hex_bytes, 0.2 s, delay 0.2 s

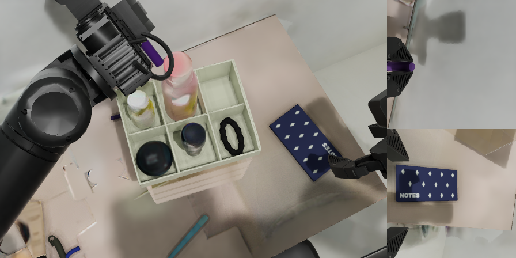R 310 819 240, -25 90 36, 82 0 57, 100. L -115 626 405, -10 79 60, 81 -28 51, 16. Camera 922, 0 95 32, 100 0 0

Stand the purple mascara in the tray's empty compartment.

8008008008008008001187DC9E56C77C19509F1FF9
